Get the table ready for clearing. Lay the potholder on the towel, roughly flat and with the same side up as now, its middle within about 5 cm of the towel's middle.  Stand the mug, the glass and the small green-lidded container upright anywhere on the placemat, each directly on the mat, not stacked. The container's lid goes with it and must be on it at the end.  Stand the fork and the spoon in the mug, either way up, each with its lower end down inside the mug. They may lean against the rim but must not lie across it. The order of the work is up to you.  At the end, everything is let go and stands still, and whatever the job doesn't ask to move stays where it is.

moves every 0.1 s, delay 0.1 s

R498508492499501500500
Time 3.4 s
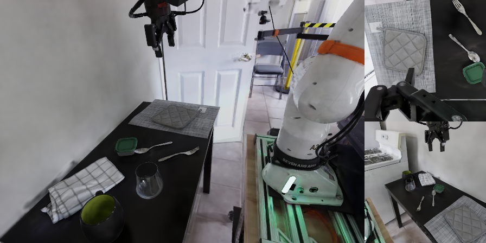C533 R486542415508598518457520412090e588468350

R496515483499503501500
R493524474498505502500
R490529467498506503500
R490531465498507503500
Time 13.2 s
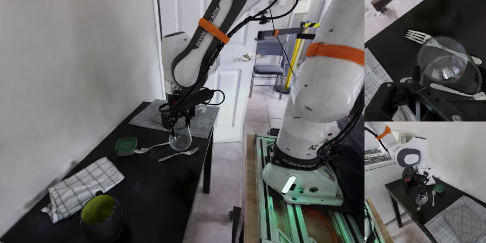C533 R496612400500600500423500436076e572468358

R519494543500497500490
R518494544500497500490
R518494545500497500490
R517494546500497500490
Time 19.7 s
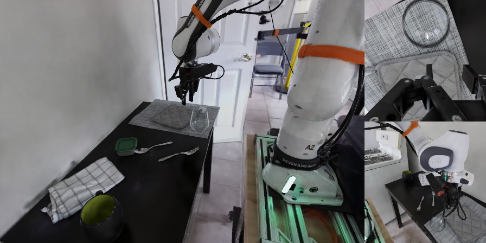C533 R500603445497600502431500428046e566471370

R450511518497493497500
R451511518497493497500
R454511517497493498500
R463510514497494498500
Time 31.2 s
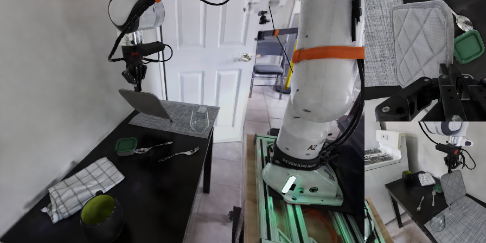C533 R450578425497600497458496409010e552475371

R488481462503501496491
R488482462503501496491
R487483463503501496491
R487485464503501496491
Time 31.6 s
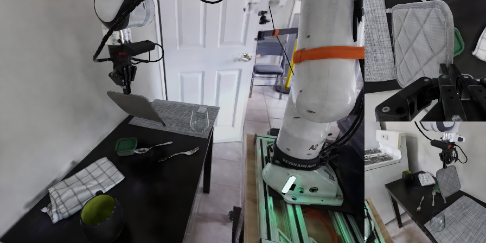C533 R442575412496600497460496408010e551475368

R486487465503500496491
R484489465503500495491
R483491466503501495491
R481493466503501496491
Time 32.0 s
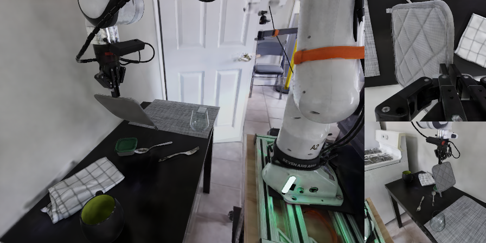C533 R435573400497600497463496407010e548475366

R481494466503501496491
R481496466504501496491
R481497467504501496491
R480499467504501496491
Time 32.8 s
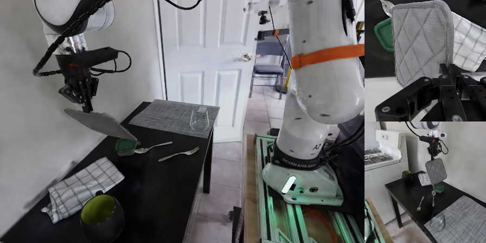C533 R420575376497600496468496405010e538481364

R480512470504501496491
R481513472504501497491
R483513475505501497491
R487509483505501497491
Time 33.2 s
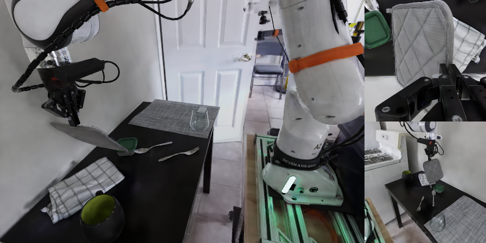C533 R413581366498600496471495405010e531485363

R489508487505502498491
R492506490505502498491
R493504492505502498491
R494503493505502498491
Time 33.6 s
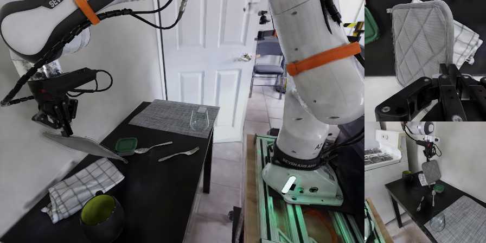C533 R410586361499600496472496404010e527489362

R495501495504502499491
R497499497504502499491
R498499498505502499491
R498499497505503499491
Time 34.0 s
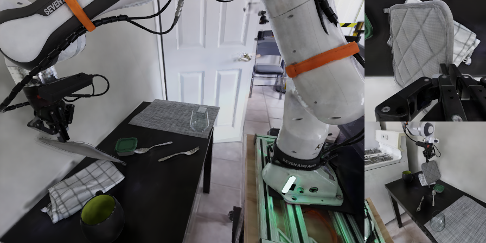C533 R408588359500600495473496404010e525491362

R498499496505502499491
R498499497505502499491
R499497499505503499491
R500496501505503499491
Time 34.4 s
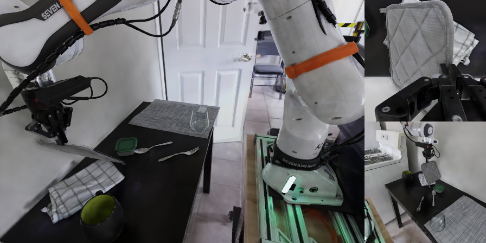C533 R407589357500600496473496404010e524492362

R501494502505503499491
R502494503505503499491
R502493503505503499491
R502493503505503499491
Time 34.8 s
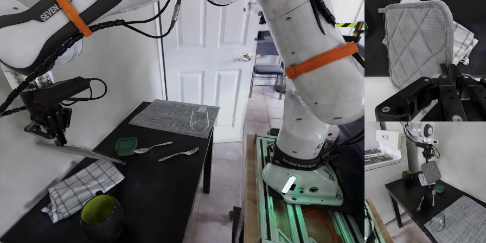C533 R406589357500600496472496404010e523492361

R503494502504502499491
R503495502503501499491
R503496503
R503497503
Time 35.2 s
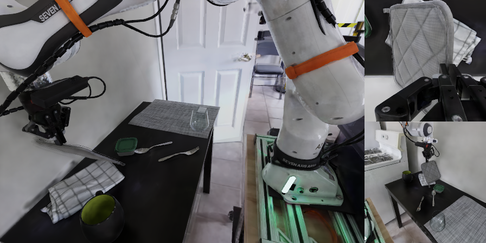C533 R406588357500600499471499404010e523492361

R503498502
R503499501
R503499500
R503499500
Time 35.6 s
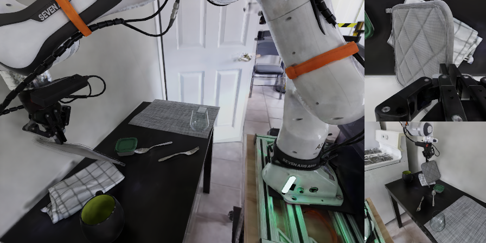C533 R407588358501600500471500404010e523492361

R502499500
R502500500
R502500500
R502501499
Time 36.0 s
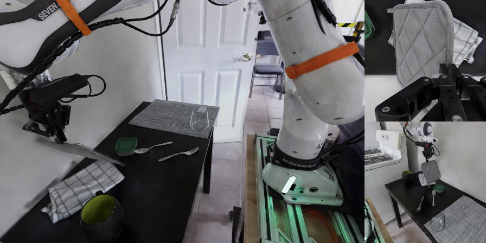C533 R407588358501600500471500404010e523492361

R502501499
R502501499
R502501500
hold
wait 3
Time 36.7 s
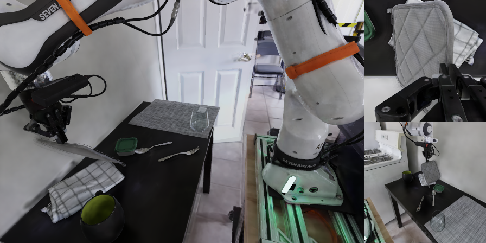C533 R407588358501600500471501404010e523492361

R497509493
R494518486
R490528478
R486537473
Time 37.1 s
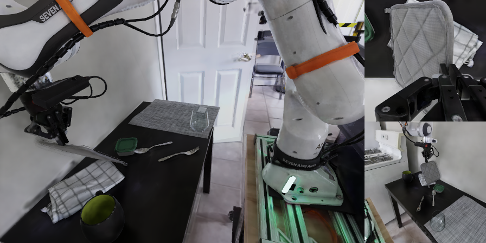C533 R408590355502600500472501404010e523492360

R483542471
R481545472
R480545475501502502491
R479545476501502502491
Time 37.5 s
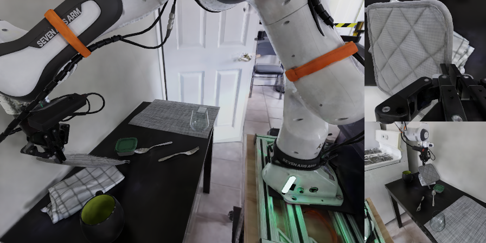C533 R407601346502600499472500404010e519496357

R479545479501502502491
R478546480500502502491
R478545483500502502491
R479543487500502503491
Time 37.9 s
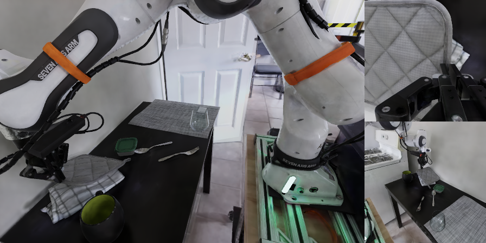C533 R406613339503600499472500404010e514502355

R480535490501502503491
R482530493501502502491
R483526494
R483523495
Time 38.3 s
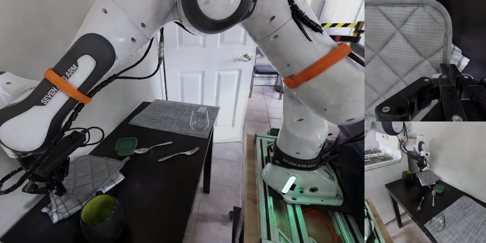C533 R404622337503600499472500404010e511506354

R484521496501502503491
R484519497501502503491
R485516497
R486515497
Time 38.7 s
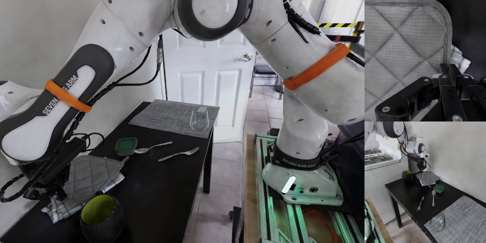C533 R404625336502600500472500404010e510509354

R486515497
R486516497
R486515497
R486513498
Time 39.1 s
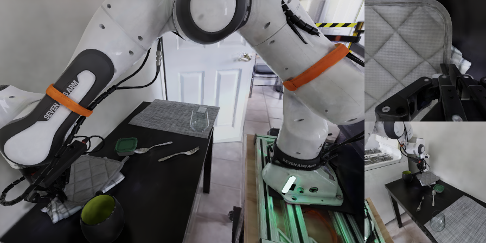C533 R403628336502600500472500404010e509510353

R486511498
R486509499
R487508499
R489507499500501502516
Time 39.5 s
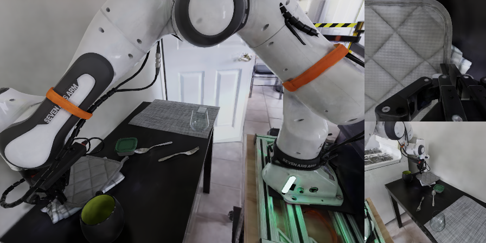C533 R402629336501600500471500404010e508512353

R492506499500501501516
R496503499500500500516
R498501500500500500507
hold
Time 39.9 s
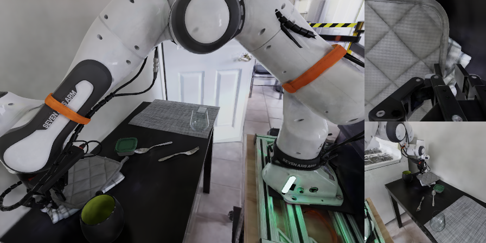C533 R399630335500600500470500404026e507514353

R502499500
R503499500
R503499500
R503499500
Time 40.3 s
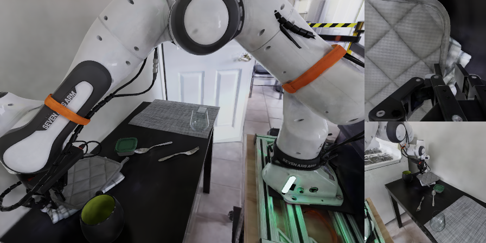C533 R399630335500600500470500404026e507514353

R503499500
R503499500
R503499500
R503499500
R503499500
R503499500
R503499500
R503499500
R503499500
R503499500
R503499500
R502499500
R502499500
R501498500
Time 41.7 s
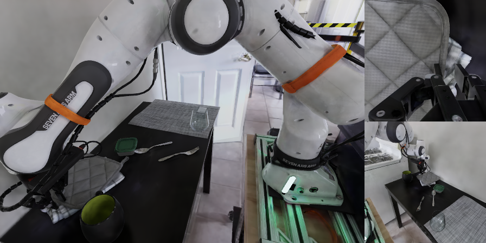C533 R400631335500600500471500404026e507514353

hold
hold
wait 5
R501488500
R502476499
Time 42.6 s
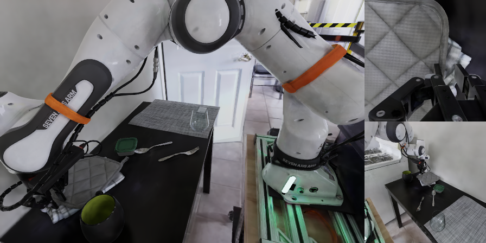C533 R400630335500600500471500404026e508513353

R508465496499500500515
R514457492498500501515
R524459487496501501513
R532462484494501501500
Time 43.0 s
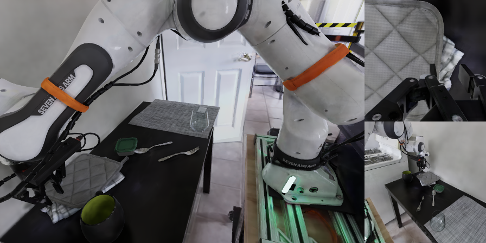C533 R402619334499600499471499404041e511506354

R538468481493502501500
R540472480493502502500
R541475479493502503500
R541478479493502503500
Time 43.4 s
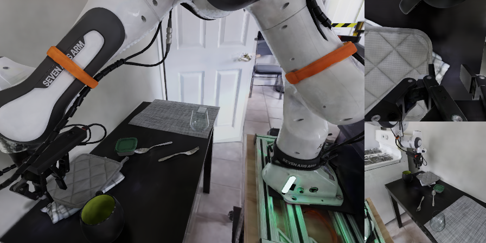C533 R412610328500600494471494405041e520495354

R542480479493502504500
R541481479493502504500
R540484479493502505500
R537486481493502505500
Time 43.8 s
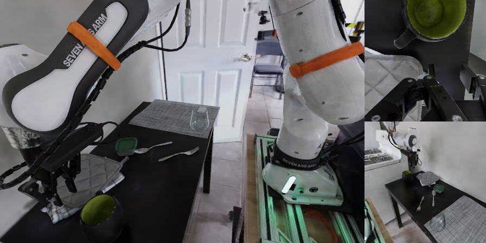C533 R425605321499599488470489405041e529486354

R528489486494502504500
R523492489495501504500
R517494490495501504500
R512495491495501504500
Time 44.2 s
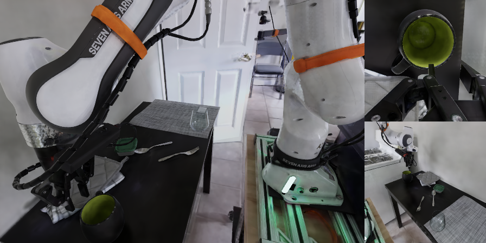C533 R435603316498599485468485406041e537481353

R509495492496500504500
R505495493496500505500
R502495494496499505500
R500495494496499504500
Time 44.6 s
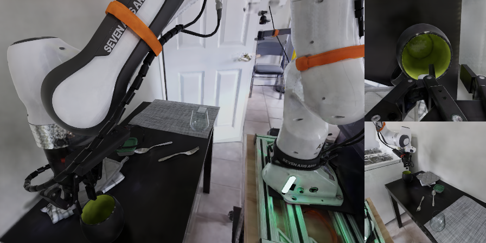C533 R440603314497599484467484407041e540478352

R500495495496499504500
R499495494496500504500
R498495494496500504500
R496495496497499504500
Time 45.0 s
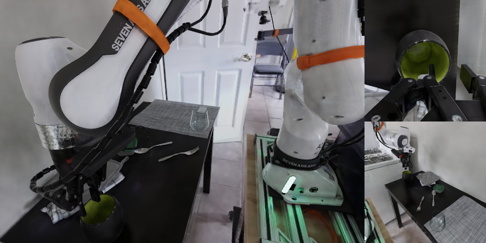C533 R442603313497598482467482407041e542477352

R493495497497499504500
R491495498497499504500
R490496498497499504500
R490496498497500504500
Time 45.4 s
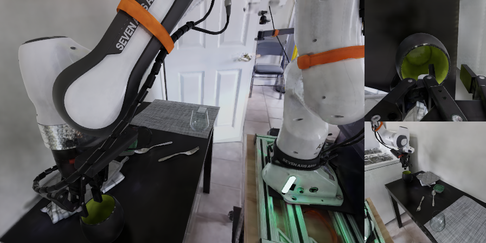C533 R442602312496598482468482407041e543477352

R492497498498500503500
R495498499
R497499499
hold
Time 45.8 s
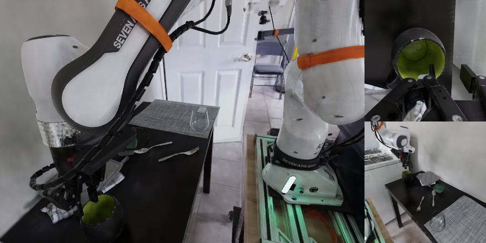C533 R441601312493598480468479407041e543477352

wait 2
R498510497
R496520494
R495530491
R495535490
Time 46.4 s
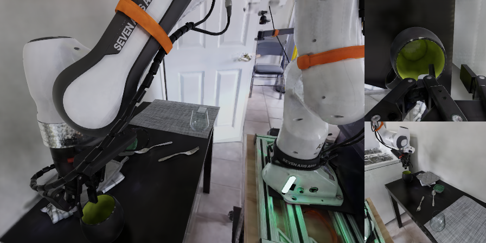C533 R440604312493598480468478408041e541478352

R494533491
R494529494
R493525496
R493521497
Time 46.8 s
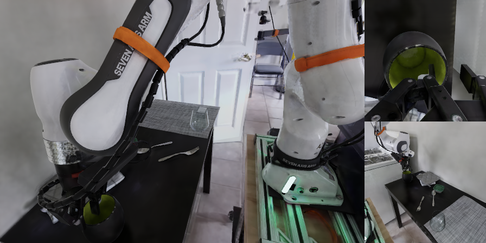C533 R441611309493597478469477408041e537480352

R492519497
R492517497
R492516497
R492516497
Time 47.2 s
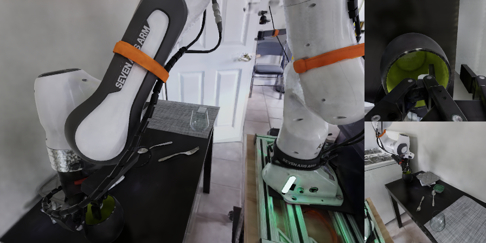C533 R441615309493597478470477407041e535482352

R492516497
R492513497
R492511498
R491508498
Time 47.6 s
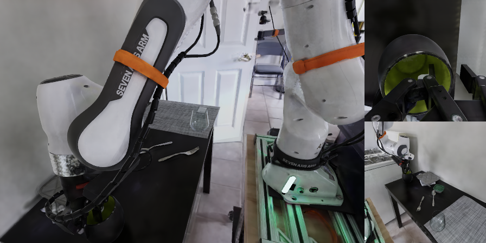C533 R441617308493597478470477407041e533483352

R492507499
R492507499502502499460
R492507499502502499460
R494507498501501499463
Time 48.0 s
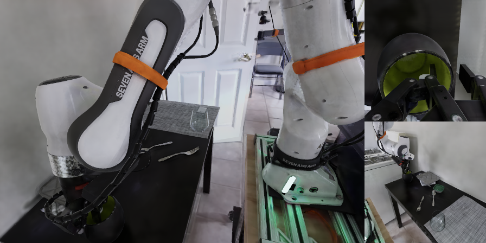C533 R440617308493598479469478407028e532483352

R496505499501501499473
R498503500500501499482
R499500501500500500492
R501500501500500500493
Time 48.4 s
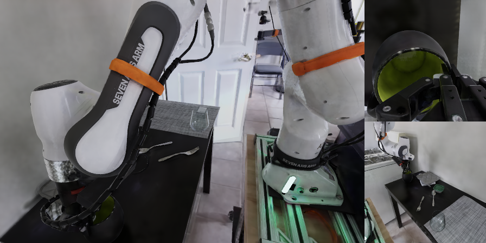C533 R438619307493598480468479408008e531484352

R501500502500500500493
R501500502500500500493
R501500502
R501500501
R501500501
R501500501
R502500501
R502500501
R502500501
R502500501
R502500501
R502500501
R502500501
R502500501
R502500501
R502500501
R502488504
R503477506
R507471518
R511465527
R516468535
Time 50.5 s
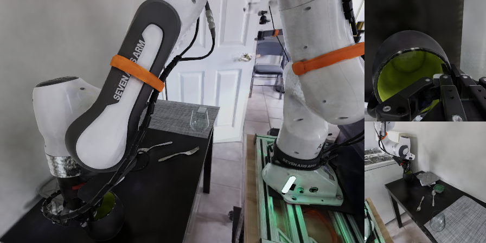C533 R438617312493598480467479408008e533483353

R520473539
R522479540
R523483539500497500493
R522484538499497500493
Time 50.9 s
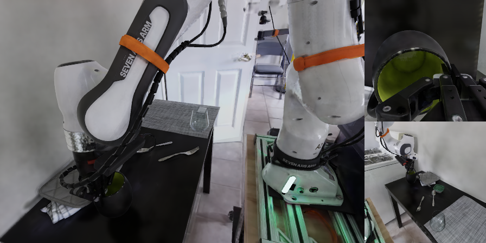C533 R443614327493598481466480408008e539479356

R521483537499497500493
R520483538499497500493
R519482539
R518483539
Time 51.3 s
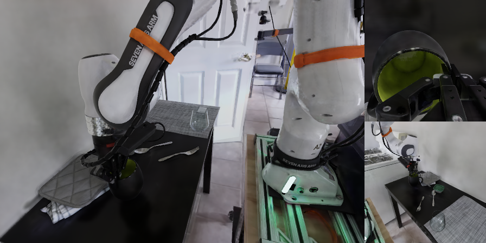C533 R448614340494598481466480408008e544477359

R518483540
R518483540
R517483539
R517483539
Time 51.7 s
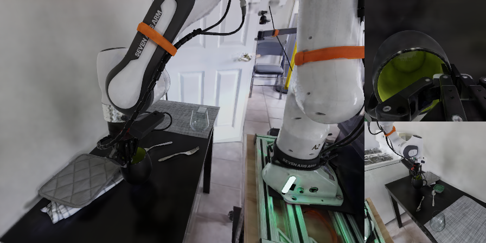C533 R454614354494598481466480408008e548475361

R516483539
R516484539499498501493
R515484539499498502493
R515484538499497502493
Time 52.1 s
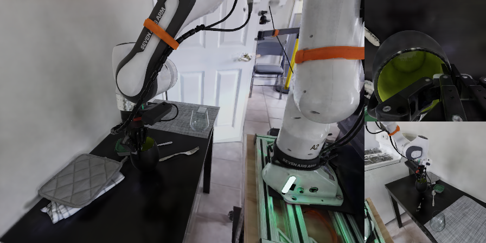C533 R459613368495598482466481408008e551474363

R515484538498497502493
R514484538498497501493
R514484539498498501493
R513484539499498502493
